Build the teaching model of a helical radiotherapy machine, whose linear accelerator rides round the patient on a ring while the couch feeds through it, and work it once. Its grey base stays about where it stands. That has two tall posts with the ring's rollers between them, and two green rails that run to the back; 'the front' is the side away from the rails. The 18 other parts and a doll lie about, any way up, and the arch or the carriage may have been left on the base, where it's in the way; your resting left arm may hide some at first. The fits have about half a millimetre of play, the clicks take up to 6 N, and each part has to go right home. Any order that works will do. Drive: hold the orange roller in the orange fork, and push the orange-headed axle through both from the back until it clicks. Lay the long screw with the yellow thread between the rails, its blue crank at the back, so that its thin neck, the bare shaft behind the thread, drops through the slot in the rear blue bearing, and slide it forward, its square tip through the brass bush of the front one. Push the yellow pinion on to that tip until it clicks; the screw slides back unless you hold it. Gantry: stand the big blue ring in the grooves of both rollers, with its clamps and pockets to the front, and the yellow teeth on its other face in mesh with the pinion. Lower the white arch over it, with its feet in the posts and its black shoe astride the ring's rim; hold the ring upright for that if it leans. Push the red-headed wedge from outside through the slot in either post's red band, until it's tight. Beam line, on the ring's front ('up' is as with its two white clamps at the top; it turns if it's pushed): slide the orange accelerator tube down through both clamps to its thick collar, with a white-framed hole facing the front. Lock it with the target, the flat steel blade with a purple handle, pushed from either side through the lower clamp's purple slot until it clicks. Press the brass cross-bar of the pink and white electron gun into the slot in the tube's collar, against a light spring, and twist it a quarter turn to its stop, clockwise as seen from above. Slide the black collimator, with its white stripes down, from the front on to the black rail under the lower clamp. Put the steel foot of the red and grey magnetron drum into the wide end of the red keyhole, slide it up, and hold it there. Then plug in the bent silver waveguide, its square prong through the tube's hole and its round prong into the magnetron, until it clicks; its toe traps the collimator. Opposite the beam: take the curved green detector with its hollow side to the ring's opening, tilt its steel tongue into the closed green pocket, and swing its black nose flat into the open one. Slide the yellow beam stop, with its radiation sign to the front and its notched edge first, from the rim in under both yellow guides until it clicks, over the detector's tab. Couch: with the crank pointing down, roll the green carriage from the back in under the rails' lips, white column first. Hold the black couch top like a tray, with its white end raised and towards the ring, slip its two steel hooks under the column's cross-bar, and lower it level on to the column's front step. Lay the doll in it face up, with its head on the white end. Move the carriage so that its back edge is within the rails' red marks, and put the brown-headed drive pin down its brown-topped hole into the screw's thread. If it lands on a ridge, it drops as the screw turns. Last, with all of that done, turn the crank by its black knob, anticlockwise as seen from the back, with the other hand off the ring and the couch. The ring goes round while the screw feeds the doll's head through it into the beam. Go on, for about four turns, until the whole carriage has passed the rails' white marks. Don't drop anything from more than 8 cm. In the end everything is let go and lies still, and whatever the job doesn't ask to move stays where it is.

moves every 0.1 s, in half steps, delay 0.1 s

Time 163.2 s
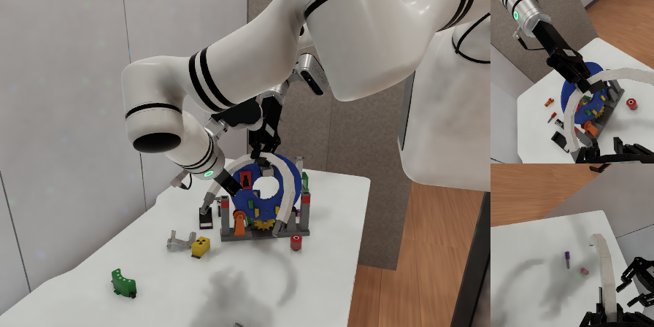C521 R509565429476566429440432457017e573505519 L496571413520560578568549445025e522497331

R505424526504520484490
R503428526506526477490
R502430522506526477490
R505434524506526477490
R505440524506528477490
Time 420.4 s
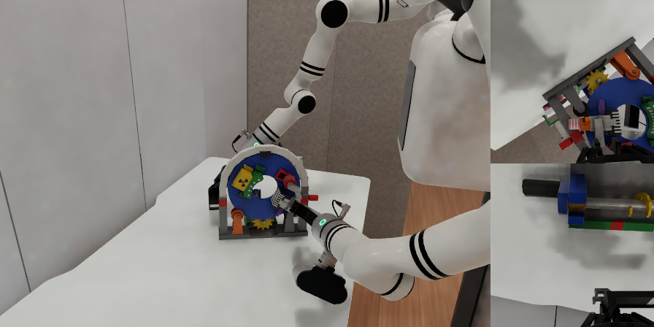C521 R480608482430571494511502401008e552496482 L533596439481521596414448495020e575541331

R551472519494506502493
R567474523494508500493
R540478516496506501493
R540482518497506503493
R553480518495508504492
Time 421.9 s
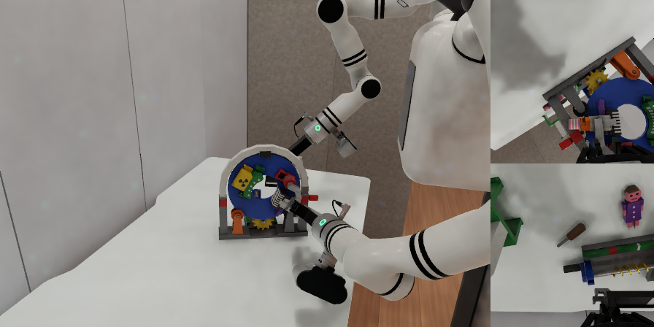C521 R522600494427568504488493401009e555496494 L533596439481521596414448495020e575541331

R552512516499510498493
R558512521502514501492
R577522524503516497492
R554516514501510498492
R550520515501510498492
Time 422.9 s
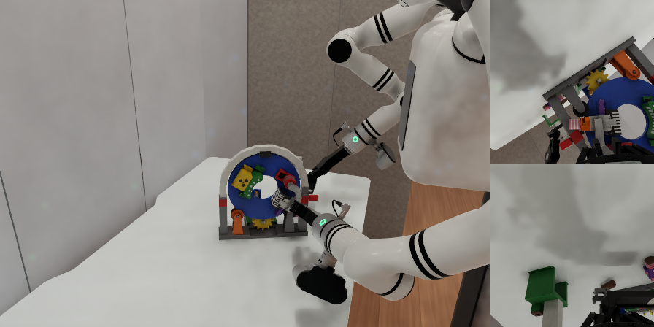C521 R548608503431569521469498405009e565519498 L533596439481521596414448495020e575541331

R560534521507512496492
R541522511503508497492
R530518510503506497492
R526516511504506499492
R528518511504506499492
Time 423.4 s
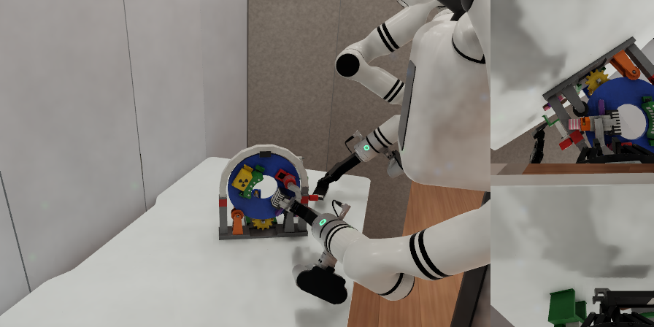C521 R558615506435570529461502408009e571526499 L533596439481521596414448495020e575541331

R523514508504504499492
R519510507504504499492e518512514
R510506506e515504517
R508504508
R508504508502502499492
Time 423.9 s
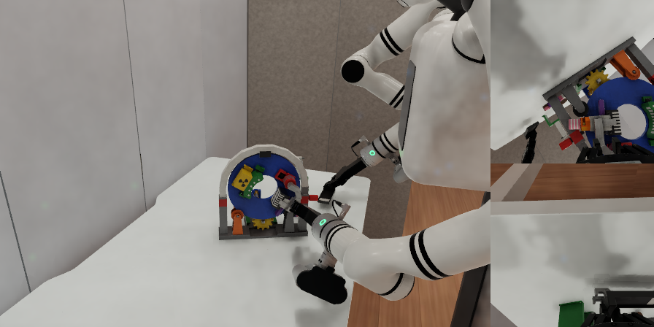C521 R562617507436570532459504409009e574530500 L533596439481521596414448495020e575541331

R512506507501504498492
R512508507
R512508505
R507504502
hold
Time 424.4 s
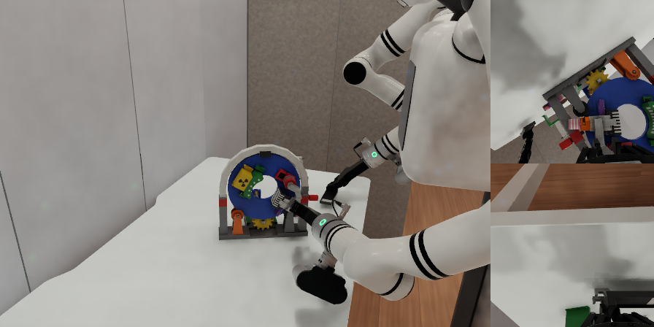C521 R564619509438571533458505410009e576531500 L533596439481521596414448495020e575541331

hold
hold
R498506501502502501492
R498512501
R499514498
R500512500
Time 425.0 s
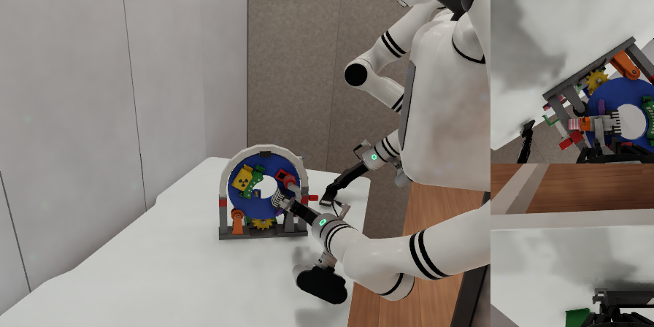C521 R564620508438570535457506410009e577532500 L533596439481521596414448495020e575541331

R500512500
R500508500e509502510
R502504499e507500510
hold
hold
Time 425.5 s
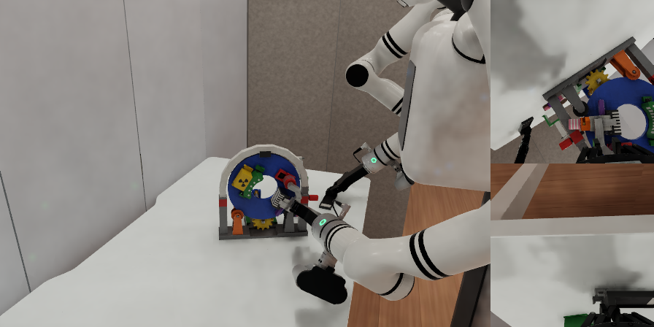C521 R564622508438570534457506410009e578533501 L533596439481521596414448495020e575541331

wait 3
R500500500500500500514
R500500500500500500509
R500500500500500500507
hold
hold
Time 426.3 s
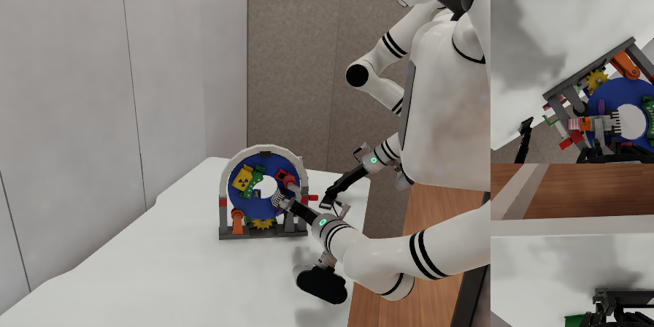C521 R564622508438570535457506410018e578533501 L533596439481521596414448495020e575541331

hold
R507492496
R514484492
R531468483
R540456474
R528472482
R510492491e510504507
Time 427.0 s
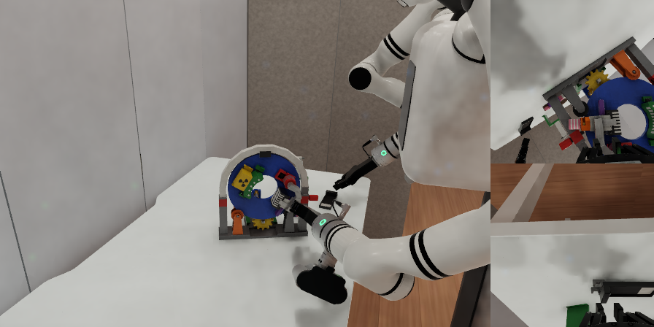C521 R570615505438570535456506410018e580534501 L533596439481521596414448495020e575541331

Re507500509
hold
hold
hold
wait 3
R501472502499490498518
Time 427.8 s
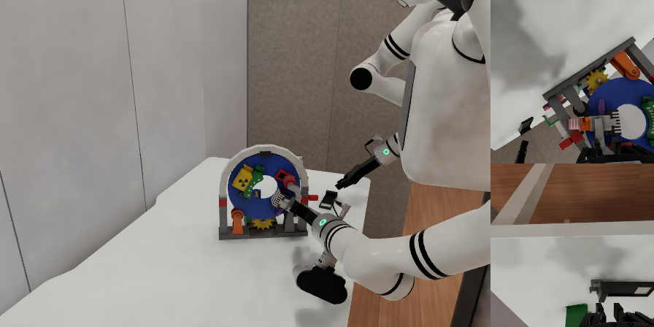C521 R570615505438570535457506410018e580533502 L533596439481521596414448495020e575541331

R502444506498482499518
R479436529498474499512
R458446543496468499500
R445454555499466502500e459414547
R446462553499468502500e468416542
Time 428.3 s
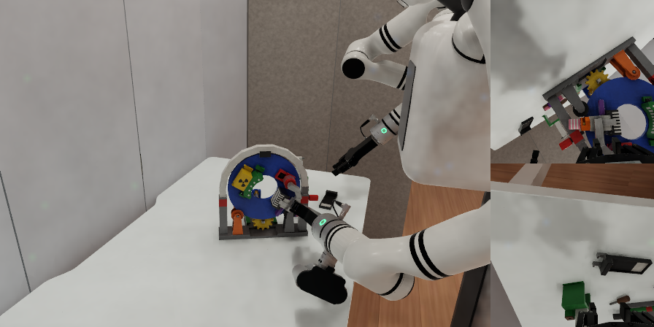C521 R567604510434572518477503403035e575525507 L533596439481521596414448495020e575541331

R457472545499478502500
R455480538499480502500
R459490530499478502500
R461490530501478504500
R474494520499486502500
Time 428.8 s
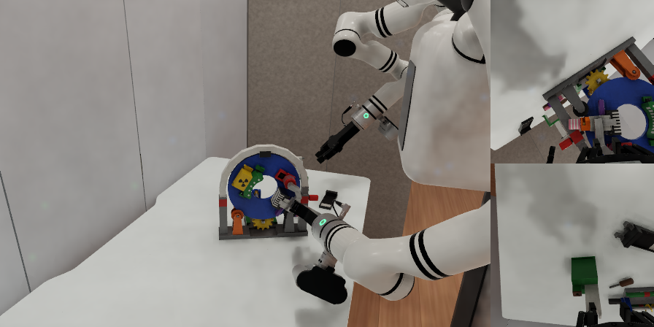C521 R556598520430572501499501400035e569511512 L533596439481521596414448495020e575541331

R479500514501488502500
R480508510501490502500
R481508507500492500500
R487506506500494500500
R489508505
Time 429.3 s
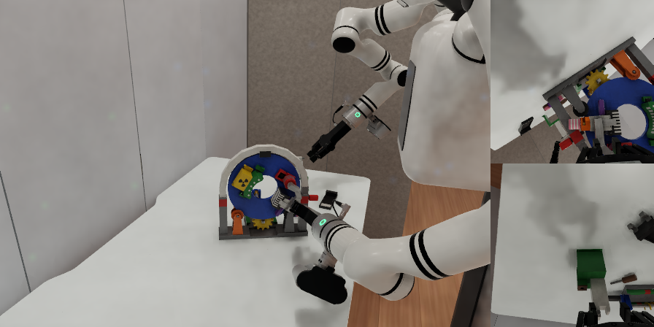C521 R551599522429571496506500400035e569509512 L533596439481521596414448495020e575541331

R490512503
R492514502
R494512500
R496506501
hold
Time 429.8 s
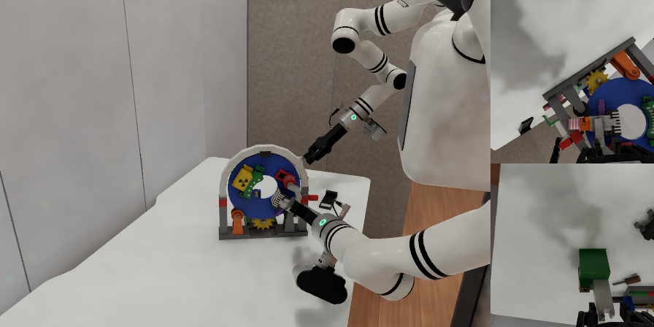C521 R550601522429571496506500400035e568510512 L533596439481521596414448495020e575541331

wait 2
R487514499
R474526497501500504500
R471526494
R478524496
R483520499
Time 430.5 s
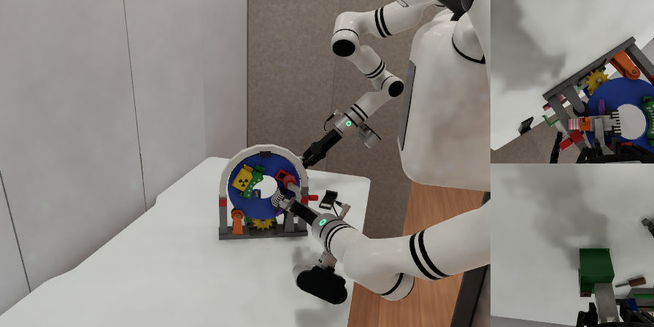C521 R545606522428570496506500400035e568512510 L533596439481521596414448495020e575541331

R485514498
R491506498500498500465
R496502499500498500465
R498500501500500500478
R500500500500500500477
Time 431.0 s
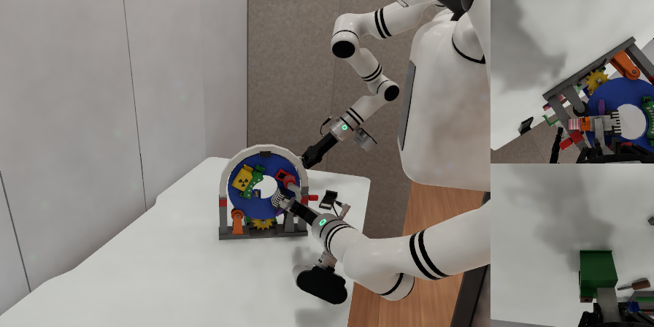C521 R543608522428569496506500400024e567512509 L533596439481521596414448495020e575541331

R500500500500500500477
R500480500
R502460499
R499438502
R495428504
R492452502
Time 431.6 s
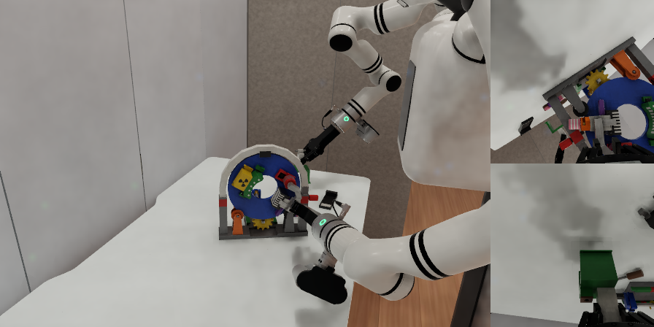C521 R544600521429570495506500400024e566508509 L533596439481521596414448495020e575541331

R494480502
hold
hold
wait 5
R489476489
R479450479501500498490
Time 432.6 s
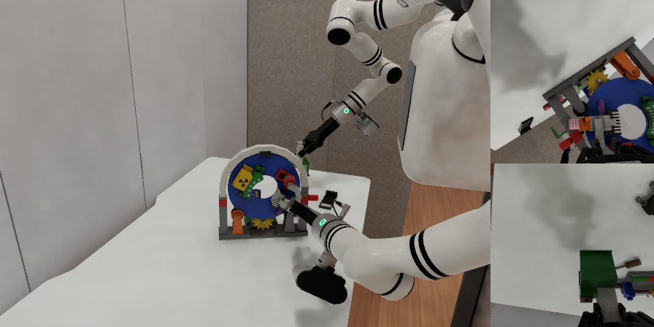C521 R543595521429570496506500400024e563502508 L533596439481521596414448495020e575541331

R452456470
R434478466
R431492461
R456496475
R456500475501496498490
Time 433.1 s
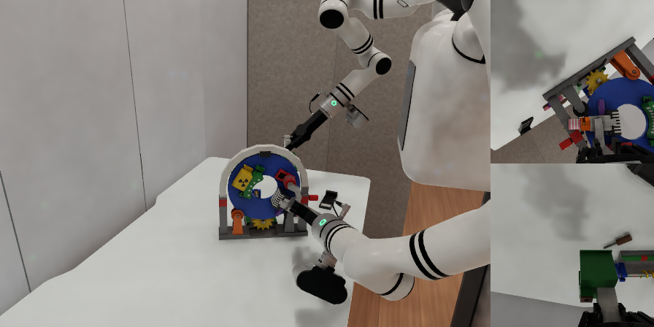C521 R531589514429570496506500400024e556493499 L533596439481521596414448495020e575541331

R446506471
R427500460
R430506464
R431512463504498499490
R451510472
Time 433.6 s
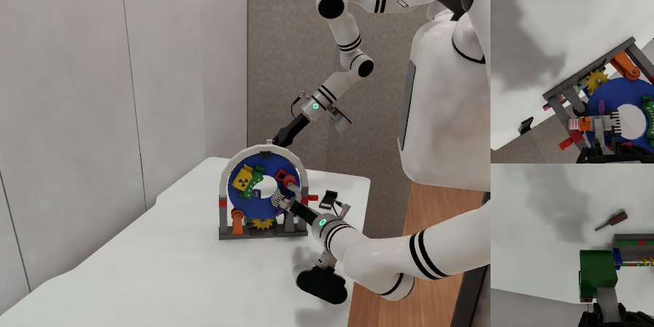C521 R518590507430571496506501400024e553488487 L533596439481521596414448495020e575541331

R462516477
R468528482
R477522484
R490520493
R495524497
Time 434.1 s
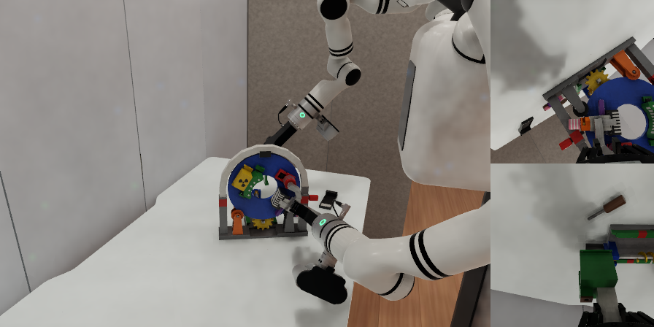C521 R510595502430572496507502400024e552490481 L533596439481521596414448495020e575541331

R498528494
R499528496
R499526498
R501522498
R501518498
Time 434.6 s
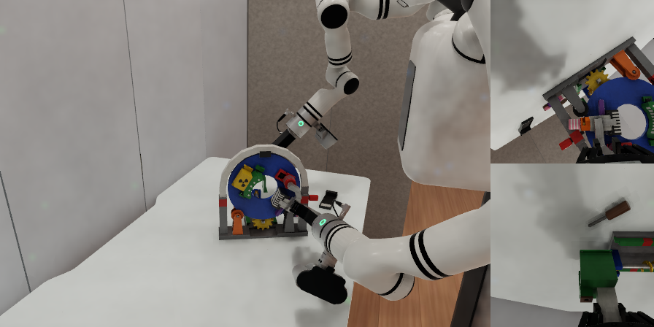C521 R509601502430572496507502400024e552495481 L533596439481521596414448495020e575541331

R499516498
R498516499
R499516498
R499512498
R499506498
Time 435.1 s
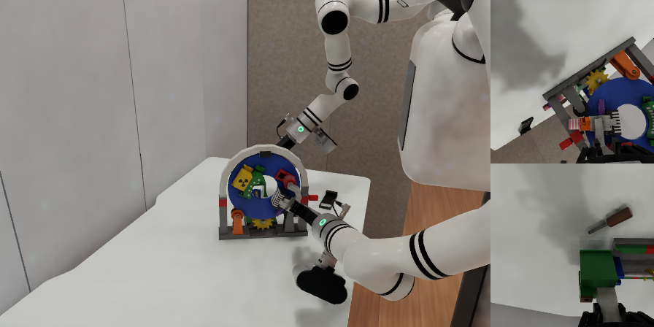C521 R509605502430572496507502400024e552497482 L533596439481521596414448495020e575541331

hold
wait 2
R498500499501498502490
R497498497500498506490
hold
hold
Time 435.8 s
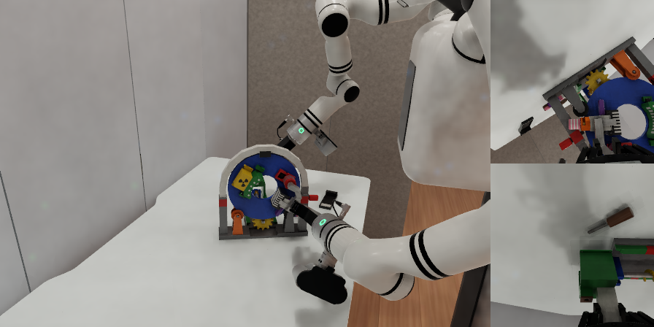C521 R509604501429570496508502400024e553499482 L533596439481521596414448495020e575541331

hold
hold
R500502492
R500504485
R501504487
R502502491
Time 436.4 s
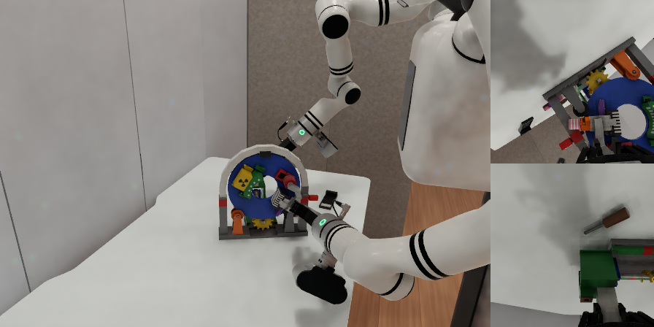C521 R509605500428570496508502400024e553500481 L533596439481521596414448495020e575541331

R502500491
R503500489
R503500489
R503500487
R502502485
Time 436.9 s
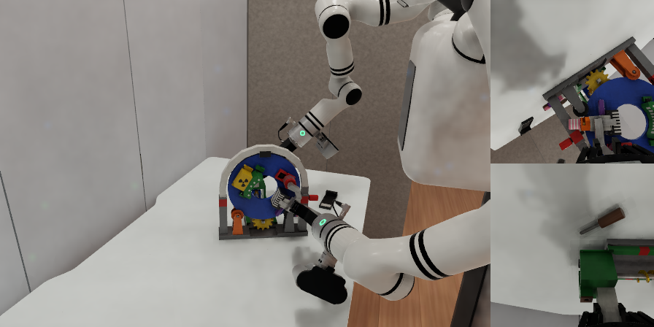C521 R509605498428570497507503400024e552500480 L533596439481521596414448495020e575541331

R501502487
R502502491
R502502491
R502502491
R502502491
R500502492
R500502492
R502502491
R500502492
R500502492
R500502492
R500502492
R500502492
R502502477
R502502464496498499490
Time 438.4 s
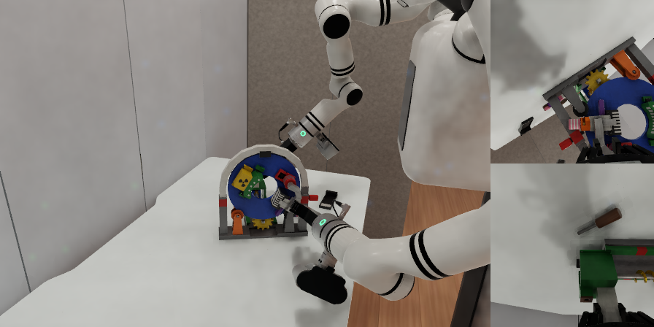C521 R509605497428570497507503400024e552499479 L533596439481521596414448495020e575541331

R503502466
R504502470
R503502468
R503502472e498492501
R502502479e499492504
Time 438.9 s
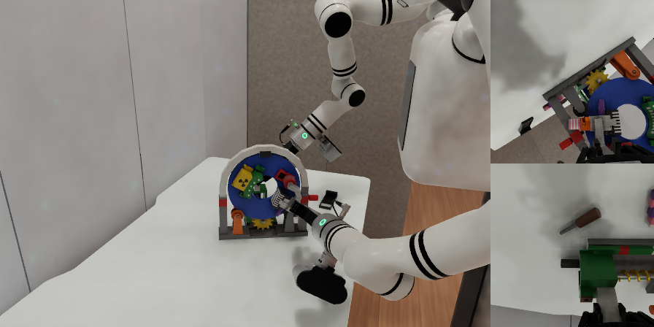C521 R510605491428570495508501400024e552499476 L533596439481521596414448495020e575541331

R501502481
R503502481
R502502477
R503502472
R502502479e500494506
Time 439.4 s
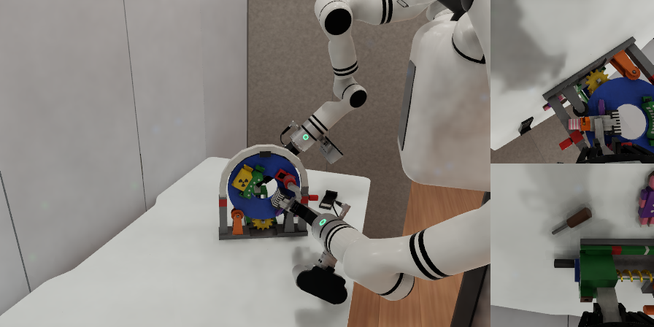C521 R510605489428570496507502400024e552498476 L533596439481521596414448495020e575541331

R501502483e499494511
R501502489
R501502487
R501502487
R501502489
R501502489
R501502489
R501502489
R501502489
R501502489
R501502489
R501502489
R501502489
R499502498496498499490
R500502506494498500490
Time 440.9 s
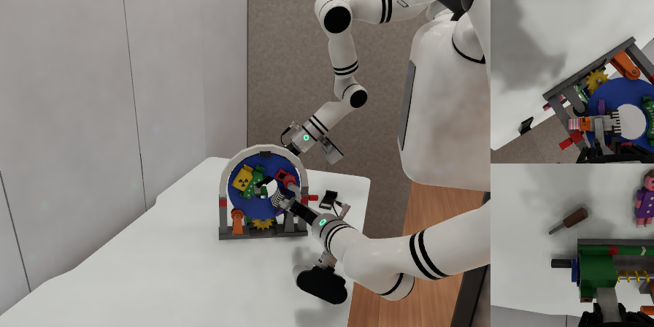C521 R510605488429570496507501400024e552497477 L533596439481521596414448495020e575541331

R499504513
R499504513
R499504504
R501504498
R501504498
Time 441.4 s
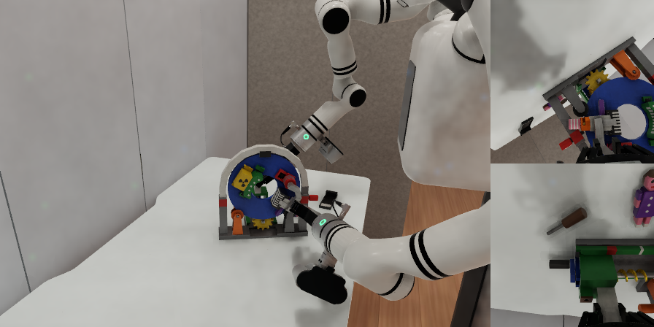C521 R510605488428569493509498400024e552498479 L533596439481521596414448495020e575541331

R502504493
R503504489
R503504489
R504504491
R504504491
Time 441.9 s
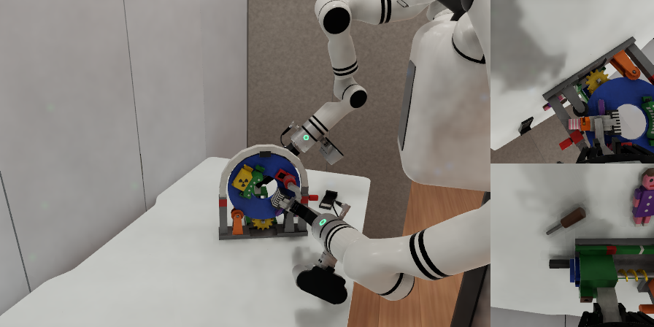C521 R510605488428569494507500400024e552498478 L533596439481521596414448495020e575541331

R504504491
R504504491
R504504491
R504504491
R504504491
R504504491
R504504491
R504504491
R504504491
R504504491
R502502499
R502502508500498500490
R500502515
R500502506
R500502500
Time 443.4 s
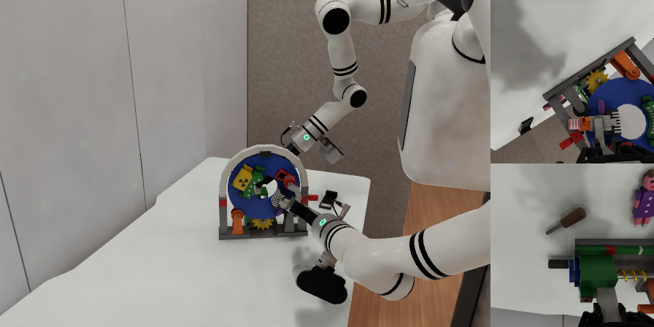C521 R510605488428569492509499400024e552498479 L533596439481521596414448495020e575541331

R500502500
R501502496
R501502489
R502502491
R502502493
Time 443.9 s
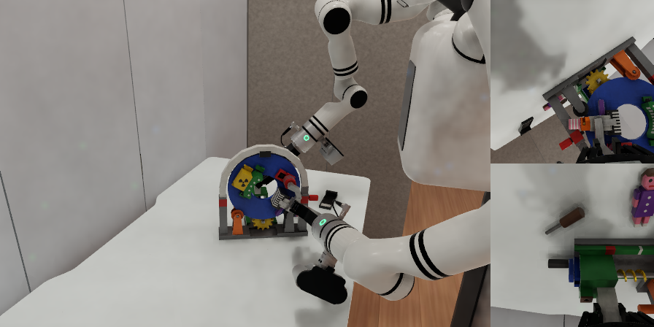C521 R510605487428569494508500400024e552498477 L533596439481521596414448495020e575541331

R503502495
R503502495
R503502495
R503502495
R503502495
R503502495
R503502495
R501502496
R501502498
R501502498
R501502498
R503502482
R505502472
R503502468
R503502474
